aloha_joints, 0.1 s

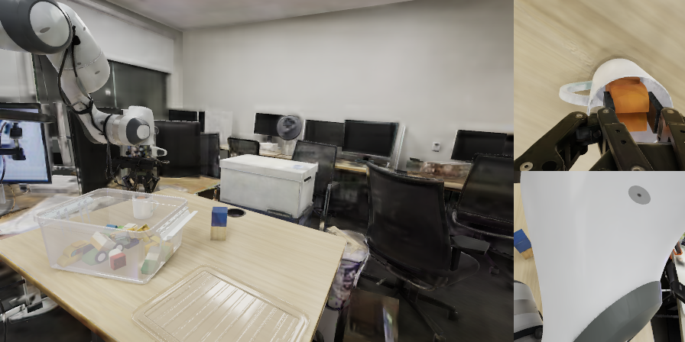R joints 16 39 11 -97 -9 136 -7, 606 289 71, -1 0 -100, -64 77 0, 33. Camera 123 -577 433, 80 56 -24, 59 -81 7
[0.271, 0.687, 0.196, -1.698, -0.164, 2.374, -0.130, 0.38]

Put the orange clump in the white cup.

[0.271, 0.686, 0.196, -1.698, -0.164, 2.374, -0.128, 0.05]
